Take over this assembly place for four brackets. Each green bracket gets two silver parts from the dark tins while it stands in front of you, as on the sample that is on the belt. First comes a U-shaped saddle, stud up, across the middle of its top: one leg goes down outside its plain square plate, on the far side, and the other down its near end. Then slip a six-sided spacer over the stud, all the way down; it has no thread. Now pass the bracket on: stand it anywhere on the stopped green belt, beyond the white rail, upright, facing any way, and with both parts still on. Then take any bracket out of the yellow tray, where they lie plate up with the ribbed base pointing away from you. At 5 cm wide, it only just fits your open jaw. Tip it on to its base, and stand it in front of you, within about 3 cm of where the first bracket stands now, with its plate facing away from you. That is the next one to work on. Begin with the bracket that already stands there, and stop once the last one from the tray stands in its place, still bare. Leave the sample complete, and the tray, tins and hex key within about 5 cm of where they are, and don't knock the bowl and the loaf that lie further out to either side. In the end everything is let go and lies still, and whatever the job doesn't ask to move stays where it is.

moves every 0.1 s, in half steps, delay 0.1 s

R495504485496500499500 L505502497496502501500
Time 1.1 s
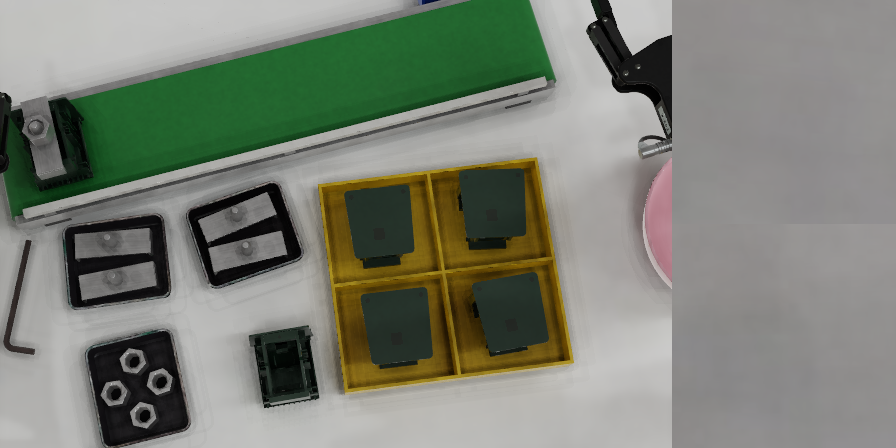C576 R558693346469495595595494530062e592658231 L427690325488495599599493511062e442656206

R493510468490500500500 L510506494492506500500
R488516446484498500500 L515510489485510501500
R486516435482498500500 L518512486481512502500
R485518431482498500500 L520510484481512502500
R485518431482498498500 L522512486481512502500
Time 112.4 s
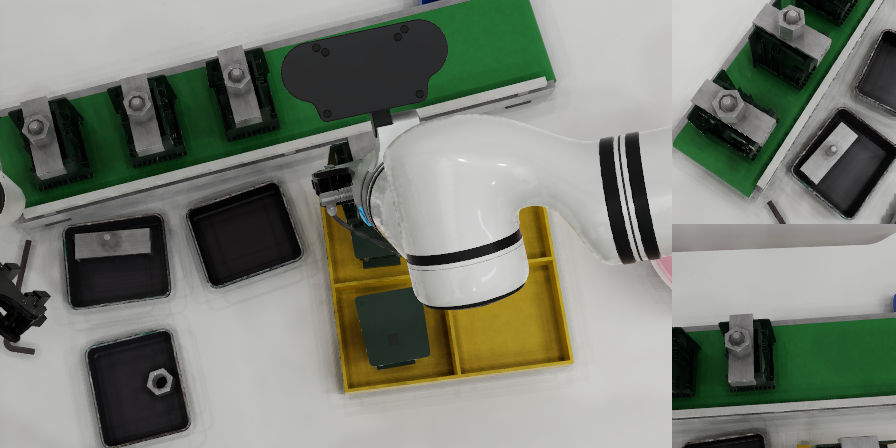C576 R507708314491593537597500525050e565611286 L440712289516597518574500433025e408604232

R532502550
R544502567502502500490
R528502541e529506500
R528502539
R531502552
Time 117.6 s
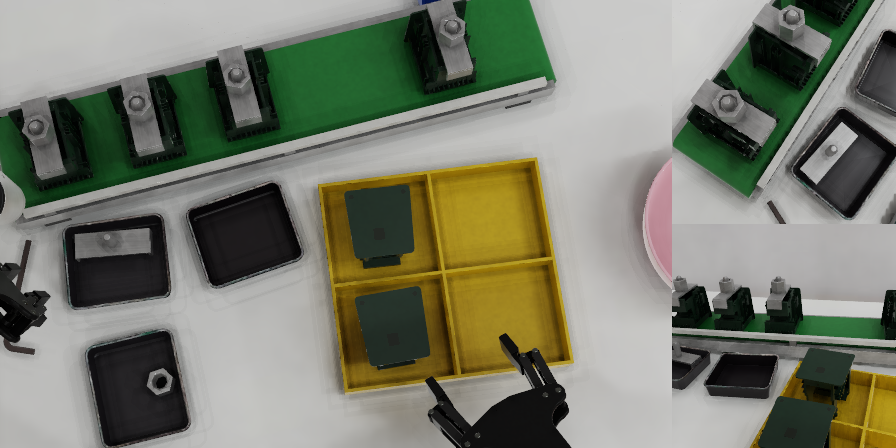C576 R526721275456551574586501550061e608650217 L440712289516597518574500433025e408604232

R465518484505500503500
R474516488e465510463
R477512491504500501500e470506462
R489510495
R491510496
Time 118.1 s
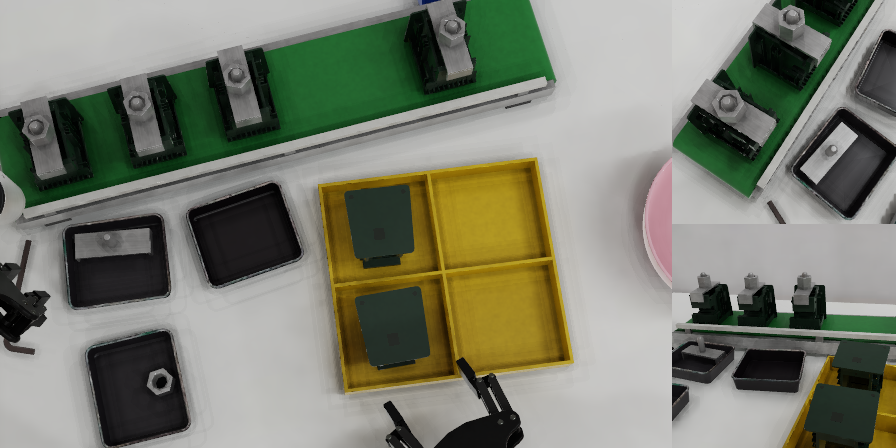C576 R519725271455547576586500551061e599654210 L440712289516597518574500433025e408604232

R490508498
R489506495502500500500e480500473
R489506495e477498466
R491510496502502500500
R494506499
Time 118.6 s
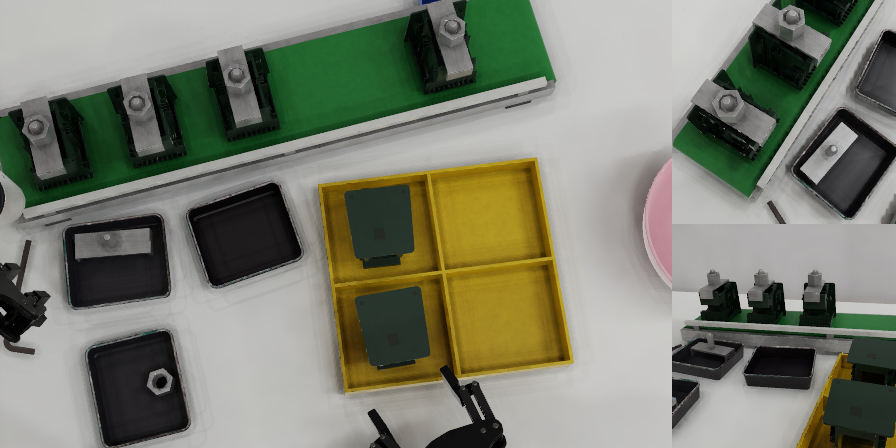C576 R516727270455546576586500551061e595654205 L440712289516597518574500433025e408604232

hold
Re497496487
Re499496487
R504502501
hold
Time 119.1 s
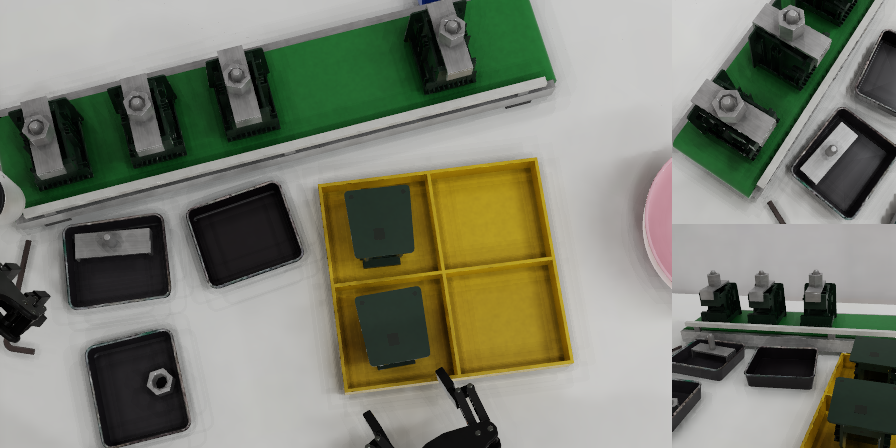C576 R515727270455545577586500551061e593654204 L440712289516597518574500433025e408604232

hold
hold
hold
hold
hold
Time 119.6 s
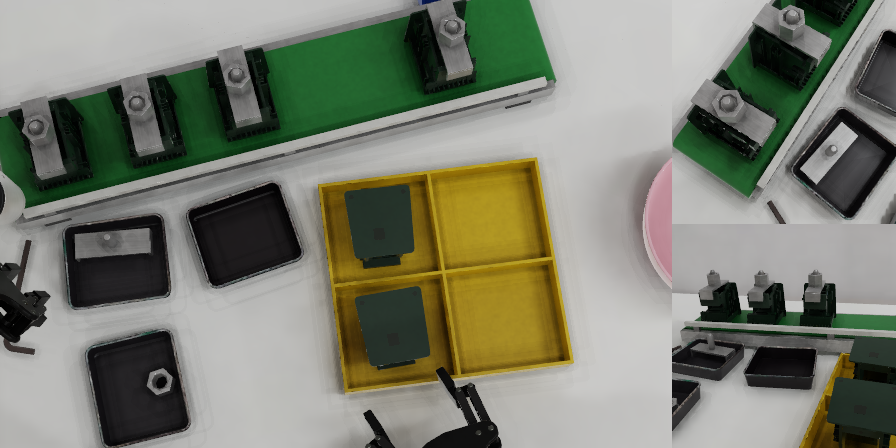C576 R515727270455545577586500551061e592654204 L440712289516597518574500433025e408604232

hold
R498502508500504500500
R496506516500508500500
R493508531500514500500
R492512543500518500500
R492510545500516500500e449508497
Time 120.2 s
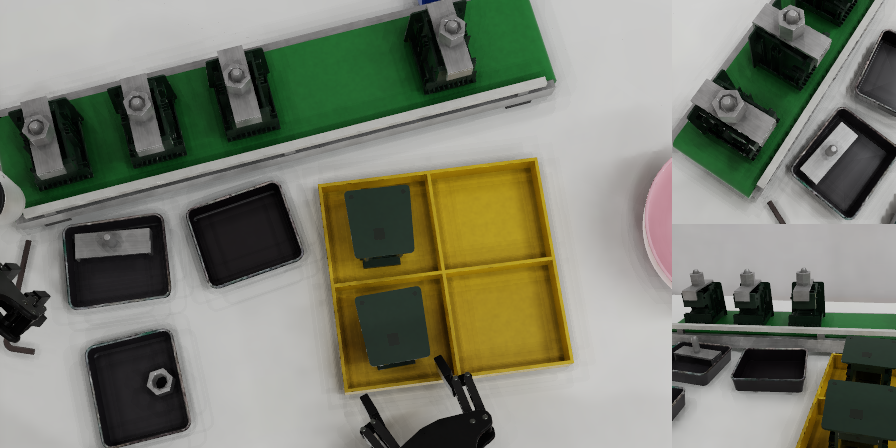C576 R514729274460546580589500545061e588655204 L440712289516597518574500433025e408604232

R492508543500510500500e471514528
R496506536
R493500531
R495500521
R499500514e499506520
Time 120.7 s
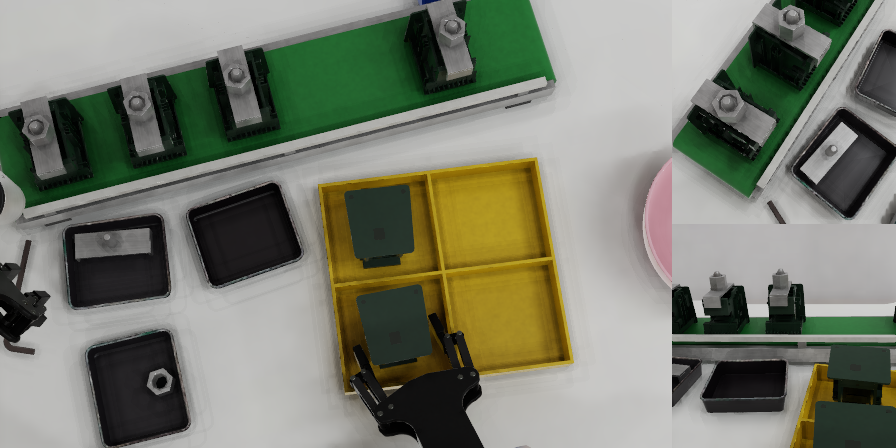C576 R513731283465546582592500539061e582658209 L440712289516597518574500433025e408604232

R498500508500502500494e499504514
R498498502502500500494
R498498500502500500488
R498498500500500500488
R498498502500500500488
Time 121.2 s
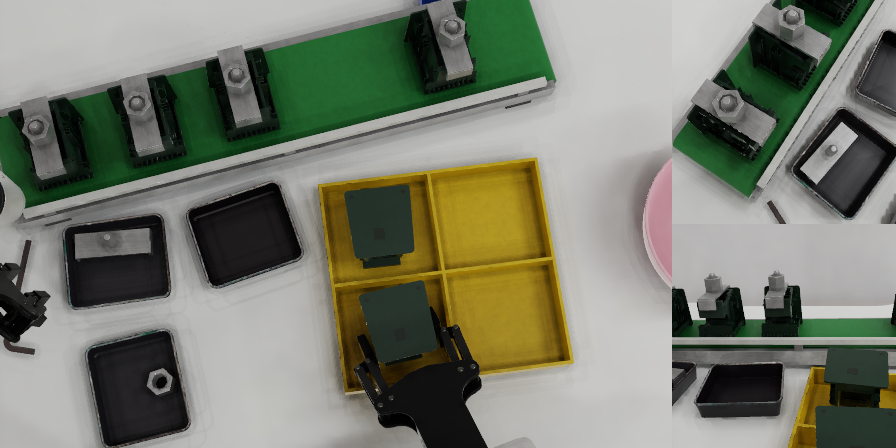C576 R513731284466545582592500538054e583659212 L440712289516597518574500433025e408604232

R500498502500500500494
R500500500500500500494
R500490500502498500494
R500482500502494500504
R502466498503488503500e538490484
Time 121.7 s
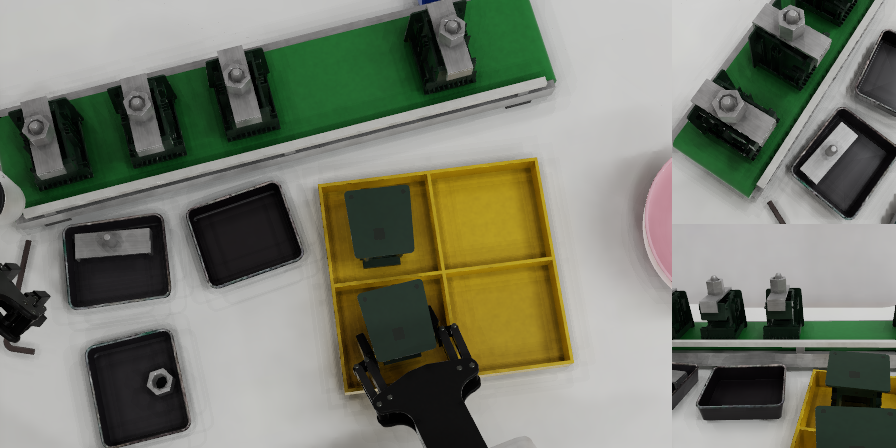C576 R513729284465545582592500539053e584658212 L440712289516597518574500433025e408604232

R503456497505484503500e553486483
R507464497506486501500
R504472499505490503500
R500486498502494502500
R498494500
